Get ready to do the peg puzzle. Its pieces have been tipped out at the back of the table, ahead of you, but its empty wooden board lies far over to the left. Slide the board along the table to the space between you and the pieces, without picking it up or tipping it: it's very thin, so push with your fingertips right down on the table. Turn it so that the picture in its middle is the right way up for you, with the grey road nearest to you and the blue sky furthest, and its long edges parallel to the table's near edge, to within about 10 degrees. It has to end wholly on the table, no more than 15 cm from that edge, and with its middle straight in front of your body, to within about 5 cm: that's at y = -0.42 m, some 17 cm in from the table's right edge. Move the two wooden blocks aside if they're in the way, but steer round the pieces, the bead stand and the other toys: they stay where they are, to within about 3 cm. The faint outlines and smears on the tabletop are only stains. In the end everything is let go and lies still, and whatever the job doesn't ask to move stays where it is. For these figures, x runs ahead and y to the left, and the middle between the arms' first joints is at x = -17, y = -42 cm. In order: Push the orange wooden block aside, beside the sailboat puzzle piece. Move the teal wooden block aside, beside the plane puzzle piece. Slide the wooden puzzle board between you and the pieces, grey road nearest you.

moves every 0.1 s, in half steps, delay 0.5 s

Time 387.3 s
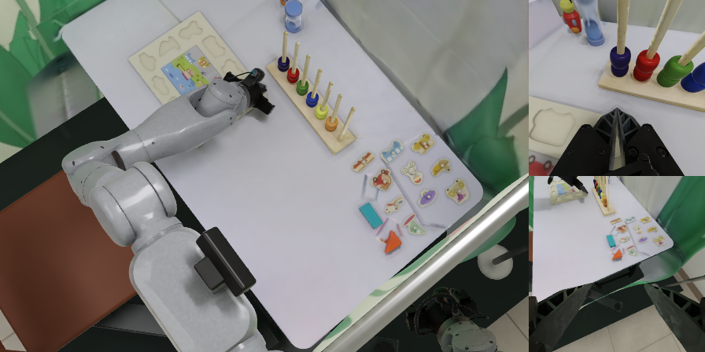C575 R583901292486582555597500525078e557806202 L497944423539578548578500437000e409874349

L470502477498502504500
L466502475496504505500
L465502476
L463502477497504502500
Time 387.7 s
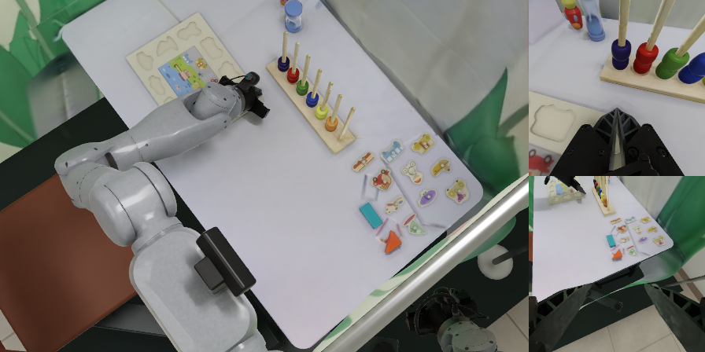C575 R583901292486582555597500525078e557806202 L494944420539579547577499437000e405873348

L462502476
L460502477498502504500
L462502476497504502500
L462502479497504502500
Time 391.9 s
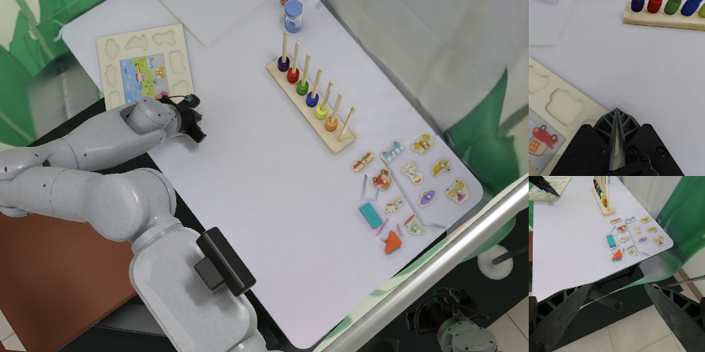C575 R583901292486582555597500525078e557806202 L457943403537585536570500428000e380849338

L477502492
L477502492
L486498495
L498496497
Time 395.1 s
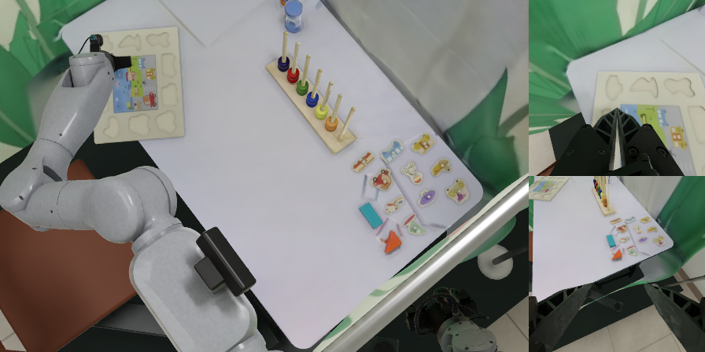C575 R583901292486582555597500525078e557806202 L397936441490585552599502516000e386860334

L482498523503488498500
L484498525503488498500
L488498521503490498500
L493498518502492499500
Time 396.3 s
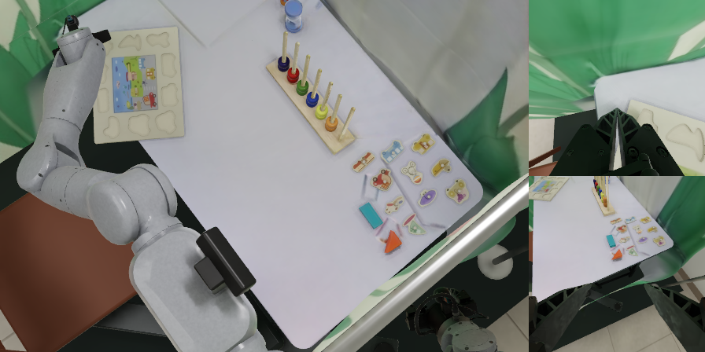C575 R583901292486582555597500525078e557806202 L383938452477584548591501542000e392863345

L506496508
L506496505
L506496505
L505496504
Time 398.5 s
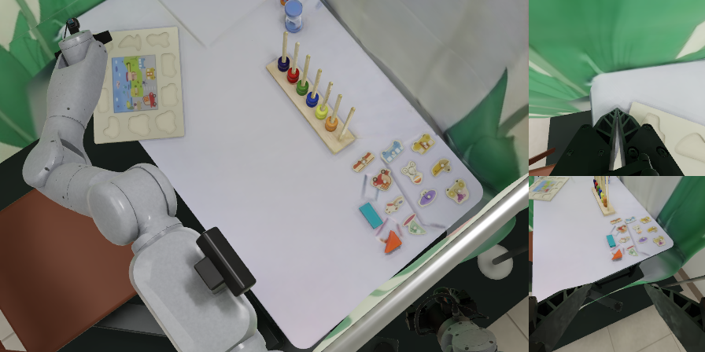C575 R583901292486582555597500525078e557806202 L383944453476584549590499544000e395864347

L522504503
L525504504499504498500
L528504504500504500500
L534504505498506501500
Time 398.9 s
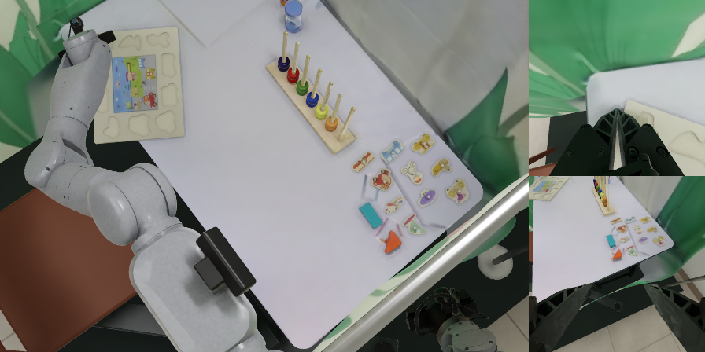C575 R583901292486582555597500525078e557806202 L385944454476584549590500544000e395865348

L538504504497508500500
L544504505497508500500
L546504505497508500500
L548504504499508498500
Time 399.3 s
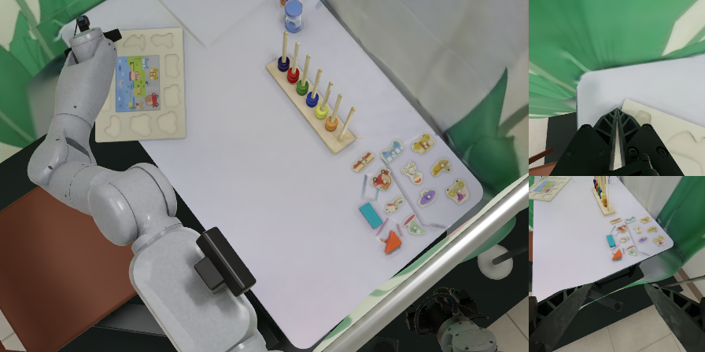C575 R583901292486582555597500525078e557806202 L390944455477584550591500542000e397866349

L547504503499508498500
L546504501497508500500
L548504501497508500500
L548504501497508500500
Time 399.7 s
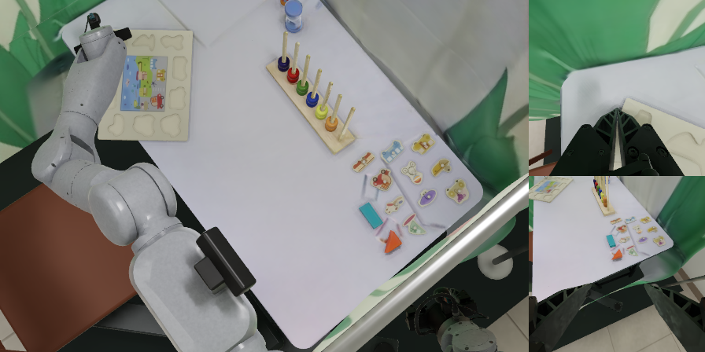C575 R583901292486582555597500525078e557806202 L397944457480584550593500538000e399866350

L549504499497508500500
L548504497497508500500
L548504497499508498500
L548504494499508498500
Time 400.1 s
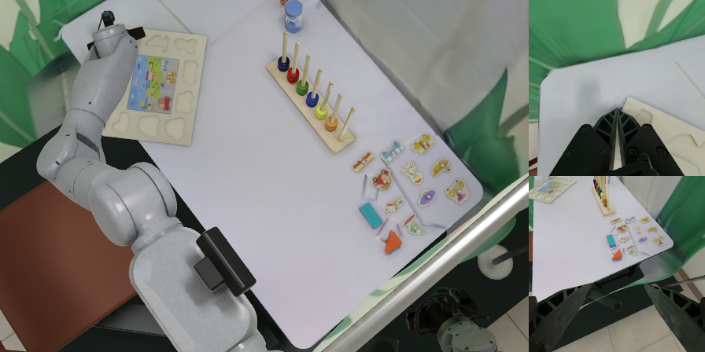C575 R583901292486582555597500525078e557806202 L406944458482585550594500533000e401867352

L547504493497508500500
L547504493497508500500
L547504493497508500500
L547504490497508500500
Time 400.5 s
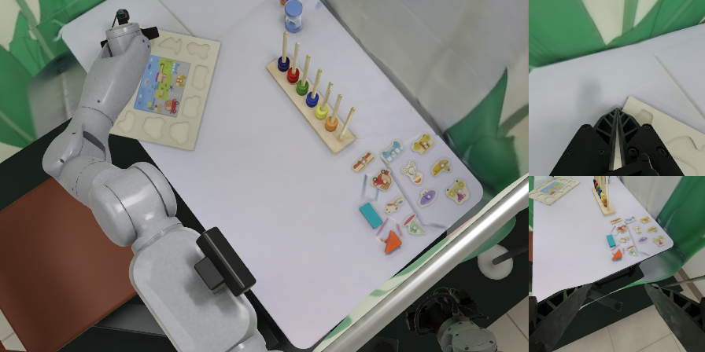C575 R583901292486582555597500525078e557806202 L415944458485585550596500528000e403868353

L547504490498508501500
L547504490500508500500
L548504487499508498500
L545504487497506500500
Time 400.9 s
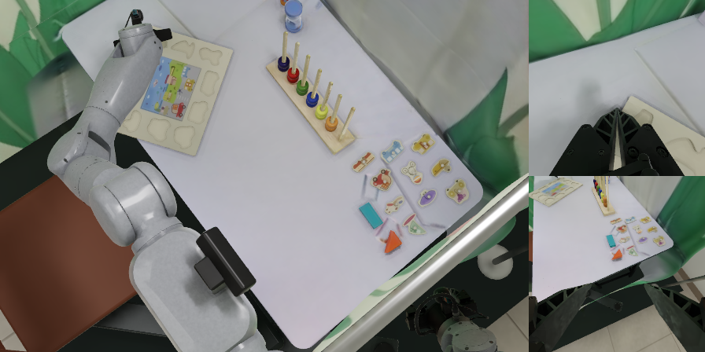C575 R583901292486582555597500525078e557806202 L423944458488586550597500524000e405870354

L546504485497508500500
L548502484497508500500
L542504483497508500500
L530504487
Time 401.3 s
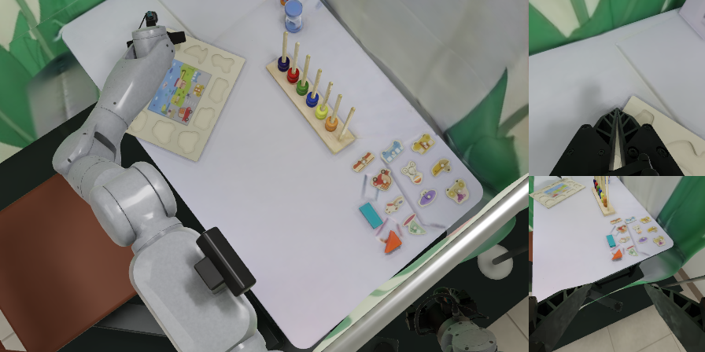C575 R583901292486582555597500525078e557806202 L432944456490586550598500519000e408871354

L524504489
L523502488498504501500
L526502488
L520504490500504500500
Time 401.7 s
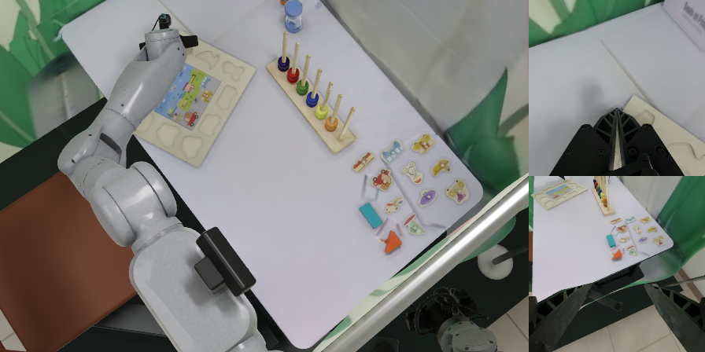C575 R583901292486582555597500525078e557806202 L440944454493587550599500515000e410872354

L514504492
L511504492
L511504492498504501500
L514504492e495496504
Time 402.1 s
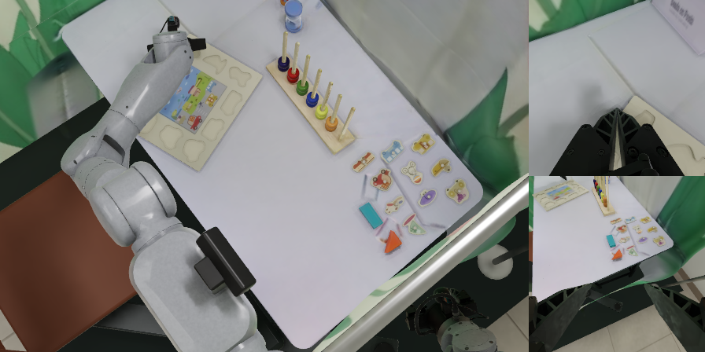C575 R583901292486582555597500525078e557806202 L444943452493587549599500513000e411873353

L516502491
L511502492
L505502494
L502504496
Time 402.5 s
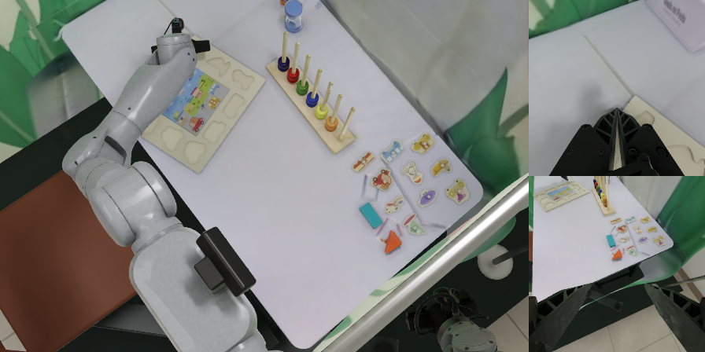C575 R583901292486582555597500525078e557806202 L446944452494587550599500511000e411873353

L502504496
L502504496
L502504496
L500502497
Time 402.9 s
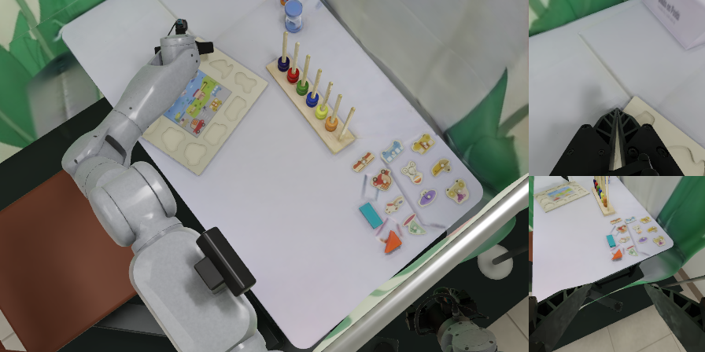C575 R583901292486582555597500525078e557806202 L448943451495587550599500511000e411873354

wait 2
L506502501
L511502504500502500500
L516502508
L516502508
L519502506500504500500
L521502504
L523502500500504500500
L525502496500506500500
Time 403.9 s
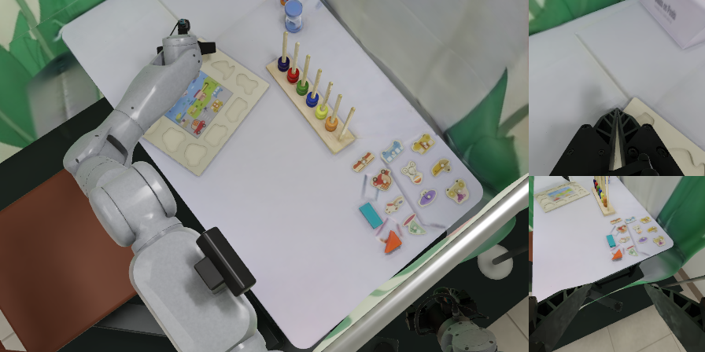C575 R583901292486582555597500525078e557806202 L450944452495587550600500510000e412873354

L530502493500508500500
L534502489499508498500
L538502484497508500500
L540502480498510501500
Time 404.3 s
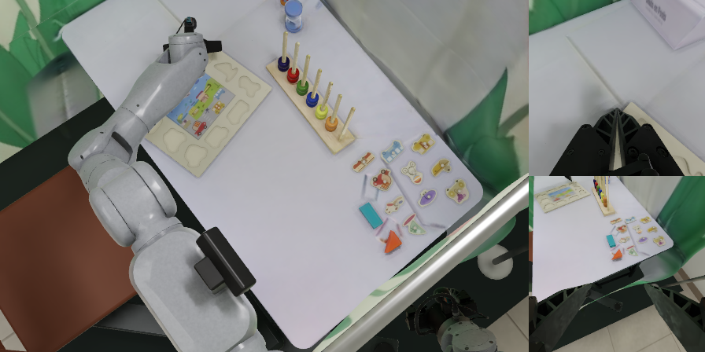C575 R583901292486582555597500525078e557806202 L455944453496586550600500507000e414874356

L542502476500512500500
L539502476499510498500
L536502475499510498500
L538502474500510500500
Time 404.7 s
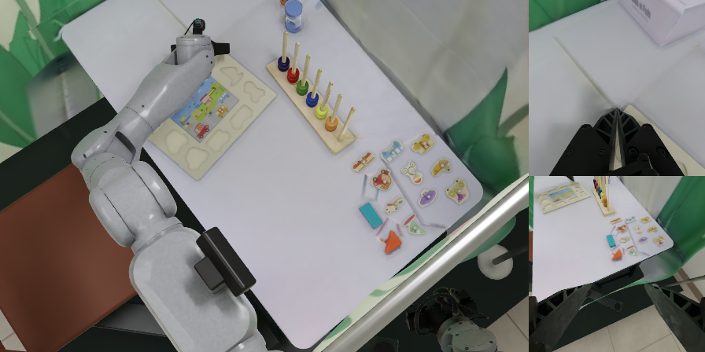C575 R583901292486582555597500525078e557806202 L460944451499587550600500502000e416874356

L537502473500510500500
L534502472500510500500e496498501
L533502473500510500500e494496502
L531500472498512501500
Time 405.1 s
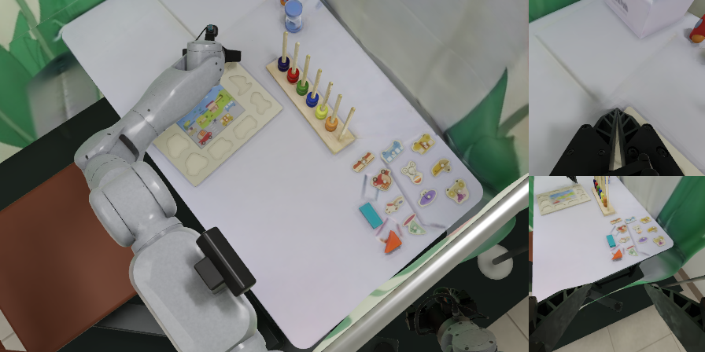C575 R583901292486582555597500525078e557806202 L468944447503587550600500495000e417875355

L531500472498510501500
L531502472500510500500
L533502471500510500500
L532502469500510500500
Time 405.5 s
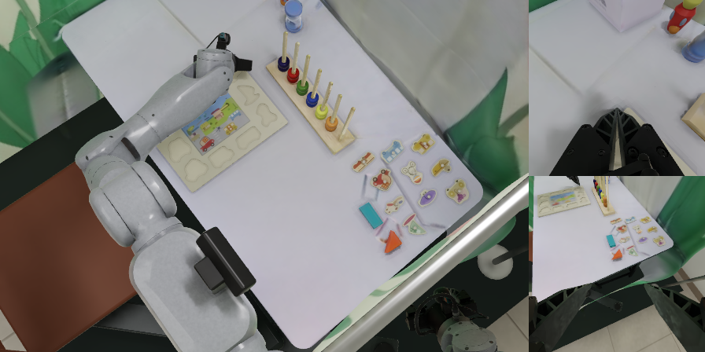C575 R583901292486582555597500525078e557806202 L476944441506586550599500488000e417876354

L531502467500510500500
L529502469500510500500
L528502467500510500500
L528502467500510500500
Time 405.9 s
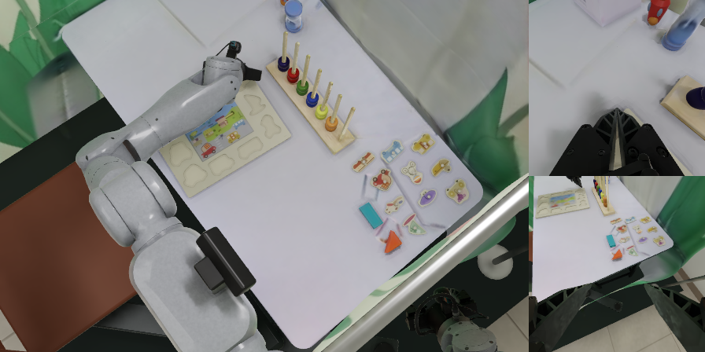C575 R583901292486582555597500525078e557806202 L482944436510587549598500481000e417876354

L527502465498510501500e496498501
L527502465498512501500e495496504
L527500465500512500500
L525502466500510500500
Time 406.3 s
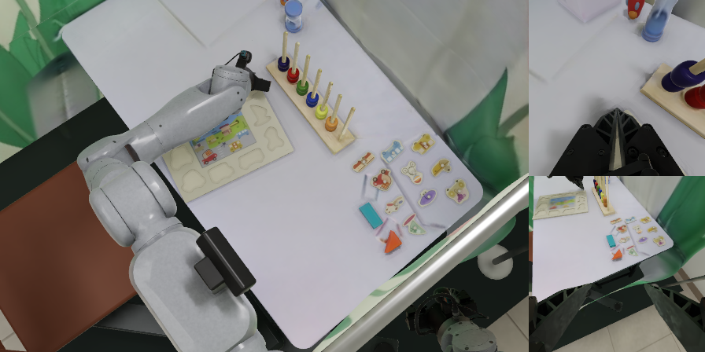C575 R583901292486582555597500525078e557806202 L488944430513586549597500474000e417877353

L525502466500510500500
L523500468500510500500
L513502478500506500500
L511502482501504502500
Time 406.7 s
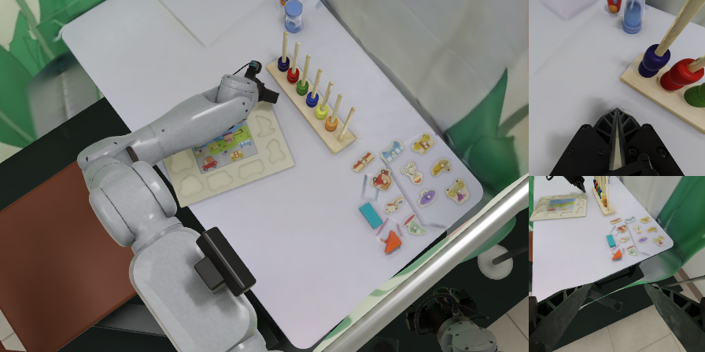C575 R583901292486582555597500525078e557806202 L494944423517587547594500467000e417877352

L511502482501506502500
L514502479498506501500
L508500484
L506500488499502498500e496494508
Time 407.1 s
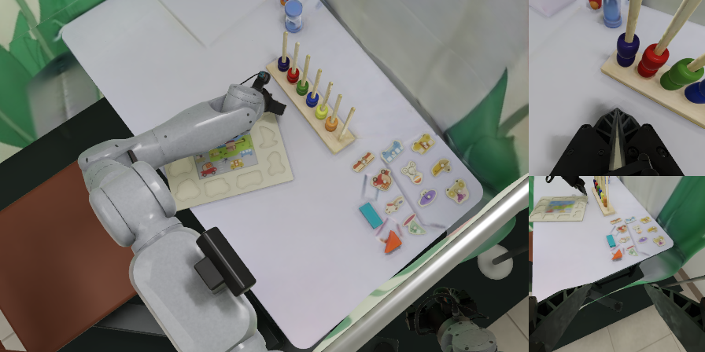C575 R583901292486582555597500525078e557806202 L499944417520586546592499461000e417877351

L506502491e494492509
L502502493501504502500
L506500491
L506500488
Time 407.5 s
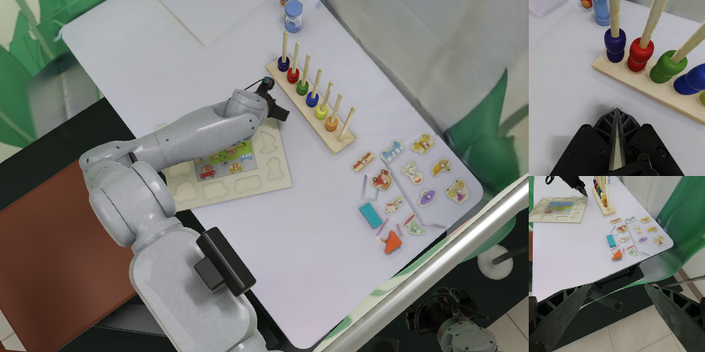C575 R583901292486582555597500525078e557806202 L501944414520587546591501459000e417878351

L506502491
L502502496
hold
hold
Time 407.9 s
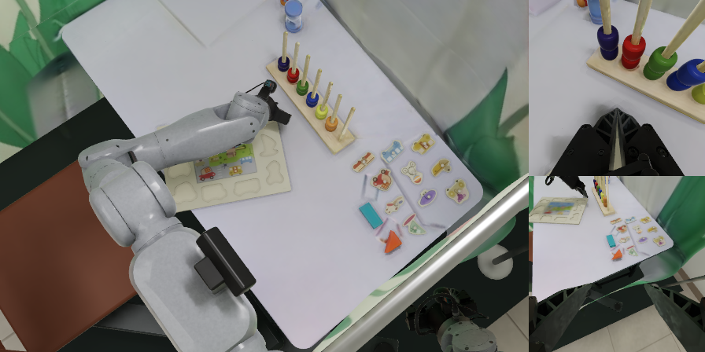C575 R583901292486582555597500525078e557806202 L502944412522586546590500457000e417877351

hold
L498500494498504501500
L497500490498508501500
L496502485498508501500
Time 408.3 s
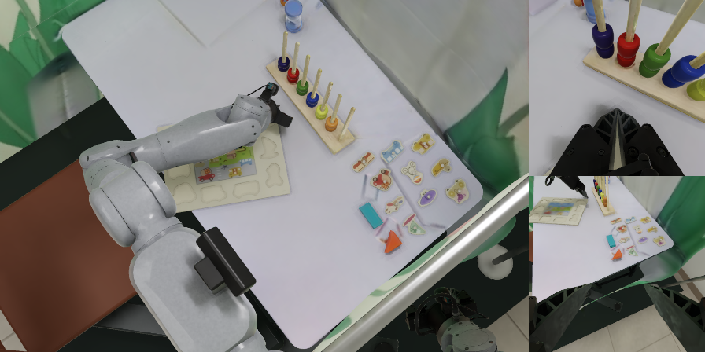C575 R583901292486582555597500525078e557806202 L503944411522586545590500457000e417877351

L492502483498508501500
L495502476498506501500
L495502474
L499500468498504501500
L504500465e490498497
L507502462498504501500
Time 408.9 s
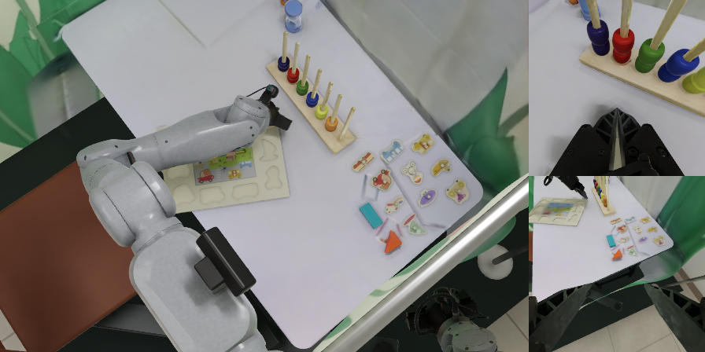C575 R583901292486582555597500525078e557806202 L503944408524587543588500452000e415877351

L507502462498506501500
L506500461
L507500460498504501500
L509502458498506501500
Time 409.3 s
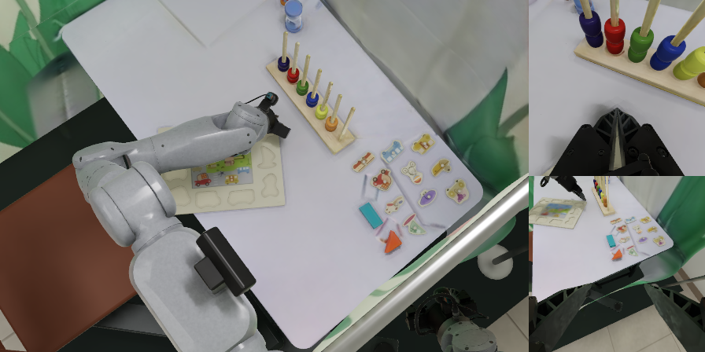C575 R583901292486582555597500525078e557806202 L503944402524587542587500451000e414876350

L507502460
L506502461500504500500
L505502459498504501500
L502502459498504501500
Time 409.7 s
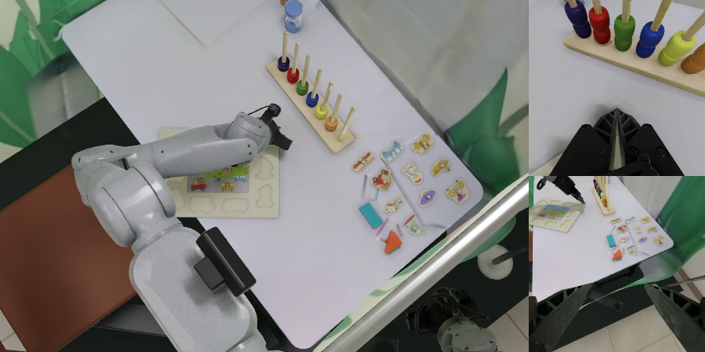C575 R583901292486582555597500525078e557806202 L504944395525588541585500448000e413877348

L503502458498506501500
L502502459
L502502459498504501500
L501502464
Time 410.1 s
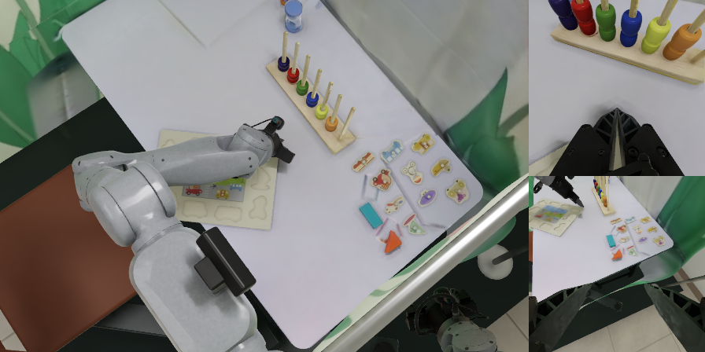C575 R583901292486582555597500525078e557806202 L506944387526588540584500445000e413878346

L499502471498504501500
L498498484
L498496497
L499484506
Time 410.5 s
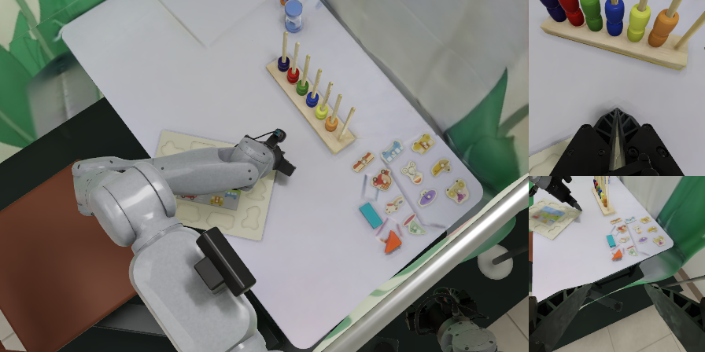C575 R583901292486582555597500525078e557806202 L506943379527588539582500443000e412879343

L501474512
L493448518500506500540
L484426522500514500540
L467422529500516500540
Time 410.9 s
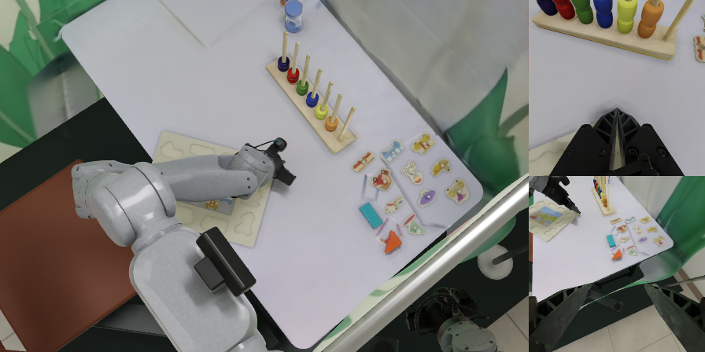C575 R583901292486582555597500525078e557806202 L506943375527589537581500441000e412879342

L454430529501518502540e444432562
L447444529502516503535e437414569
L447458527502514503520
L454470522502512503506
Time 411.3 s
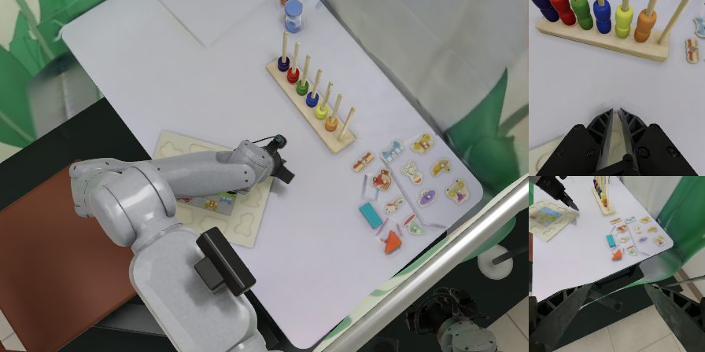C575 R583901292486582555597500525078e557806202 L505935376528590533577499437030e408875346

L472484516502506503500e473440535
L477488512501504502500e479440536
L476488511503508500500
L476488511503506500500
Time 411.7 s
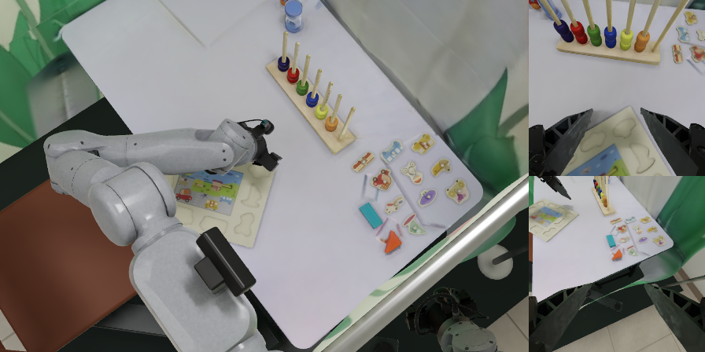C575 R583901292486582555597500525078e557806202 L496924380531591528569499428077e399863355

L480490510501504502500
L484490509e490458520
L487490510501504502500e494456522
L489490508
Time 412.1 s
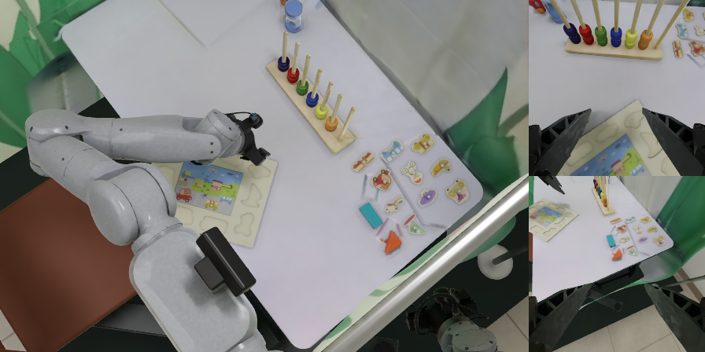C575 R583901292486582555597500525078e557806202 L490922382532591526566499425077e393852360

L490492507
L491492504502504499500
L492492506e493474508
L496494505e500480510
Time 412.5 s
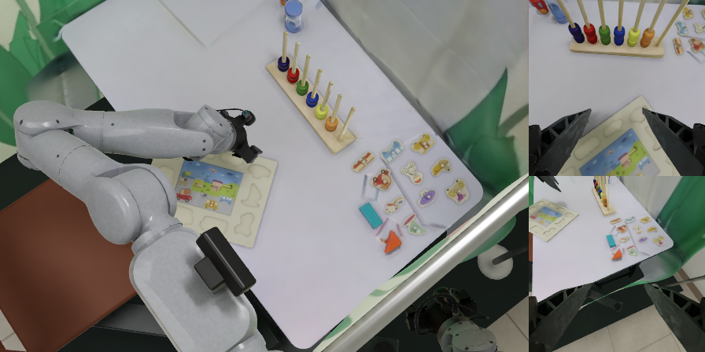C575 R583901292486582555597500525078e557806202 L487921382531591525564499423077e390846361

L501496504
L502496503
L502496503
L502496503
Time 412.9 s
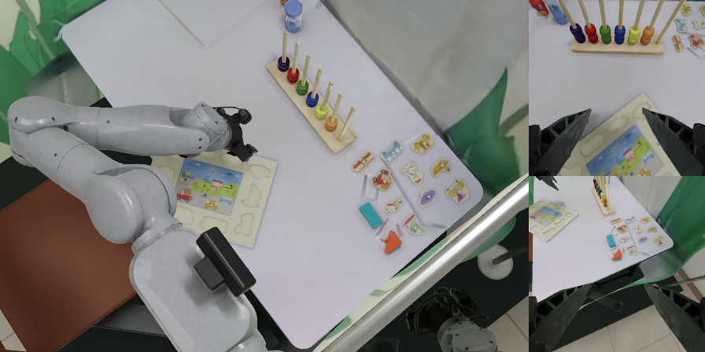C575 R583901292486582555597500525078e557806202 L485920383532591525562499422077e389842362

L502496503
hold
hold
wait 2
L499502498498502501500e502496503
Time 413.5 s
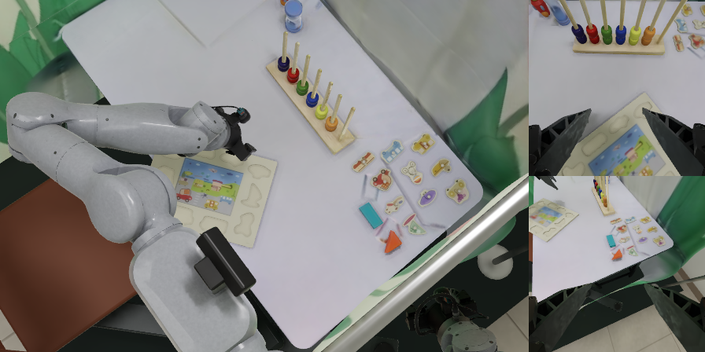C575 R583901292486582555597500525078e557806202 L484919384532591525562500422077e388840363

L494508492499506506500e505486514
L485518486498512511500e512472526
L476530478496518515500e519458538
L465538473497522520500e527446547
L452542469495528524500e538436554
L441544467494532529500e550430557
L430546473495532534500e567428560
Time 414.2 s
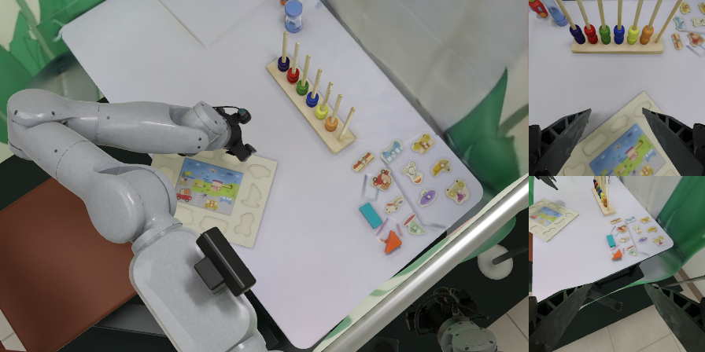C575 R583901292486582555597500525078e557806202 L484920382530592523558501419077e390836366

L419542475495534534500e581422559
L406540475492538536500e594428552
L397530489494536539500e602432544
L401520504496536538500e613440535
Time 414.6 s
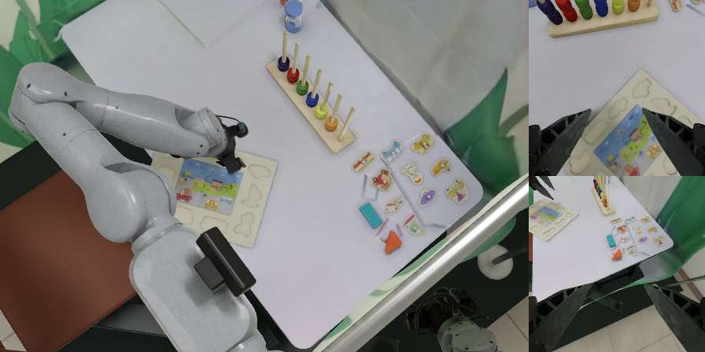C575 R583901292486582555597500525078e557806202 L475928375519597515541506409077e398825376

L398514504494534539500e619450526
L400506517499532538500e619460516
L410498522497530537500e616468506
L417490526497528532500e610476498
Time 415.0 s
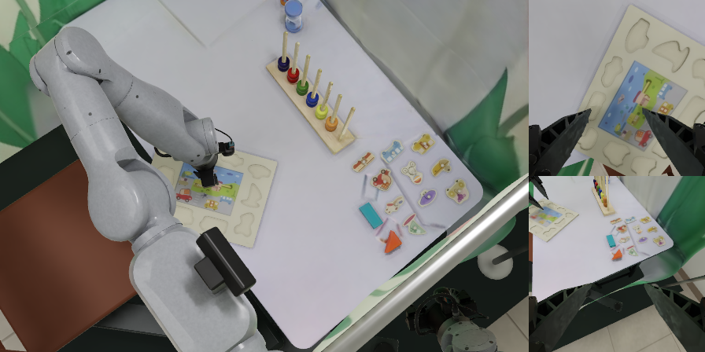C575 R583901292486582555597500525078e557806202 L459936371498600508516508402077e415811386

L431486531499526528500e600482490
L444484532499522526500e588490487
L459486528500518520500e570496487
L469488525502514516500e552500489
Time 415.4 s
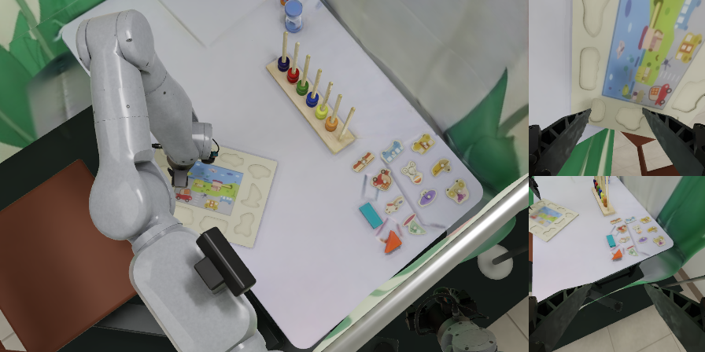C575 R583901292486582555597500525078e557806202 L440937372474596507492505400077e438802390

L482492516502508509500e530500493
L492496509e512500496
L495500504
hold
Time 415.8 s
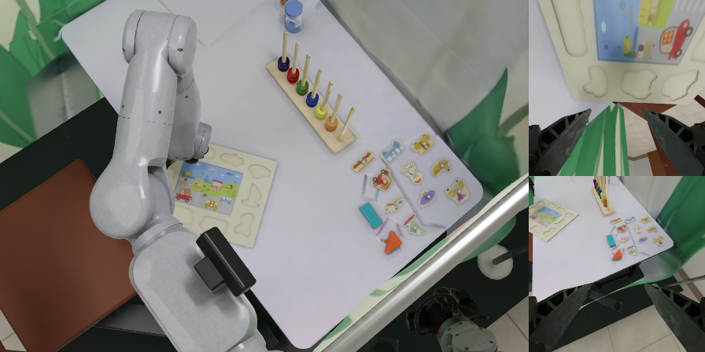C575 R583901292486582555597500525078e557806202 L429934377460591510476501403077e455800388

hold
hold
hold
hold
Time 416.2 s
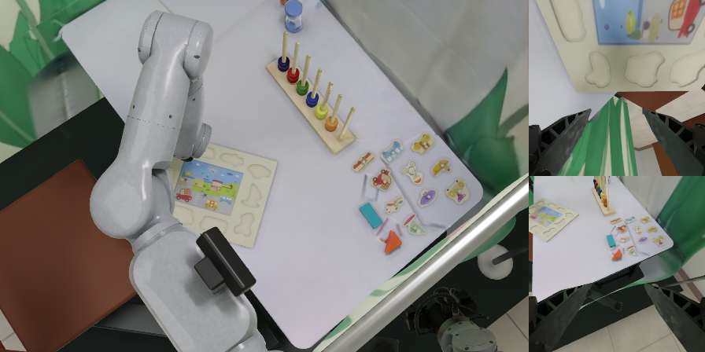C575 R583901292486582555597500525078e557806202 L426934378457589512473500404077e460800387

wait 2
L497516500
L498532497
L498542494
L497542492
L498530494
L499516496
L502510499e480510507
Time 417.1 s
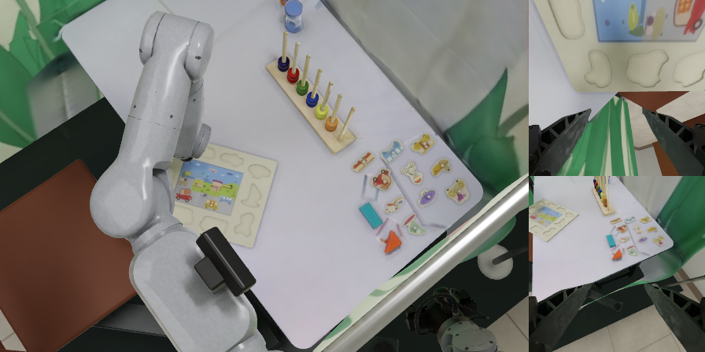C575 R583901292486582555597500525078e557806202 L426936379456589513472500404077e460803388

L502508499e478508507
L508504497
L510502497
L510500497
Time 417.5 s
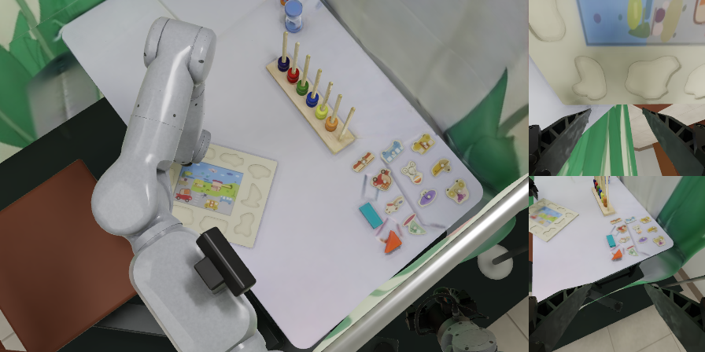C575 R583901292486582555597500525078e557806202 L425942378456589513472500404077e460809389

L510500497
L513500498
L516500495e491502502
L516500495e491502502
